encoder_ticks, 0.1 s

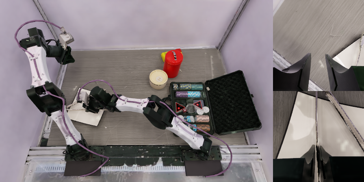R joints 64 148 116 1 -21 -14, 244 321 52, 3 88 -47, 100 -2 3, 5. L joints 21 120 130 -77 45 67, 459 376 259, 50 -57 -65, -79 -60 -8, 25. Camera -167 5 971, 50 2 -87, 0 -100 -3
2775,3728,3372,2054,1814,1890,5,2287,3416,3526,1167,2565,2805,25

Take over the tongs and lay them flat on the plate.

2775,3731,3365,2057,1814,1896,0,2287,3416,3526,1167,2565,2805,26
